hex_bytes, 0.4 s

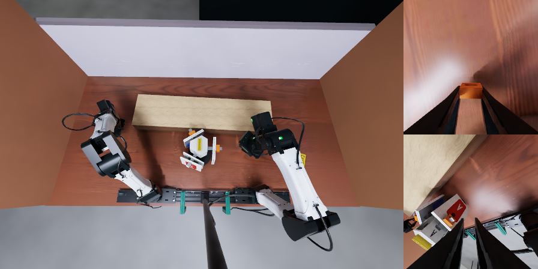R 192 683 188, -25 96 16, 73 29 -62, 20. L -475 848 326, -38 92 6, 21 2 98, 31. Camera 896, 1 94 34, 100 -1 0

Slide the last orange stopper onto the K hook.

96A9FF81C7EA7CF9B5CD06A67716F87627FE9A5D36
